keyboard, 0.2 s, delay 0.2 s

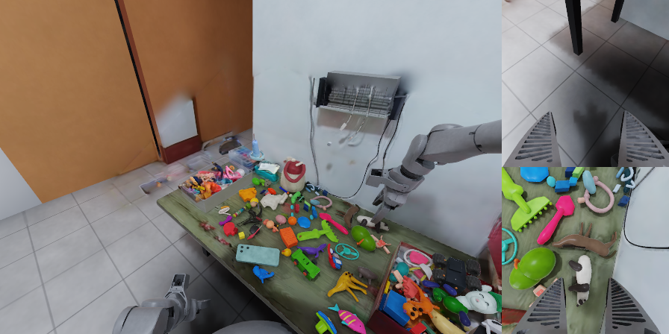R 490 584 576, 1 97 26, 44 -23 87, 77. L -224 840 363, 0 88 48, 100 0 0, 119. Base. Camera 670, 0 54 84, 100 0 0

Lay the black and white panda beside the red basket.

R> d1 f25
